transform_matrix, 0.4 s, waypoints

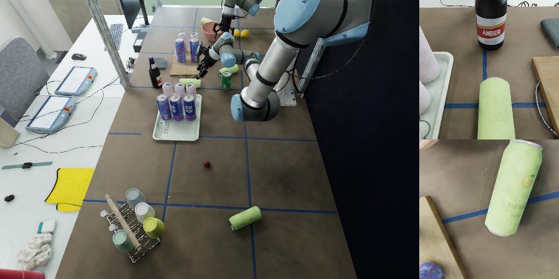R 347 -355 143, 20 25 -95, -95 30 -12, 87. L 502 -25 104, 60 -1 -80, -2 -100 0, 88. Camera 379 1110 1009, 2 -57 -82, -100 -3 -1
right matrix: -0.252 -0.947 0.198 0.347 -0.922 0.297 0.249 -0.355 -0.295 -0.119 -0.948 0.143; gripper: 0.087
left matrix: 0.797 -0.016 0.604 0.502 -0.012 -1.000 -0.010 -0.025 0.604 0.000 -0.797 0.104; gripper: 0.088

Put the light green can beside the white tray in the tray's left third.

right matrix: -0.469 -0.839 0.275 0.296 -0.830 0.525 0.188 -0.435 -0.302 -0.140 -0.943 0.107
left matrix: 0.797 -0.015 0.603 0.504 -0.011 -1.000 -0.010 -0.026 0.604 0.002 -0.797 0.103; gripper: 0.087
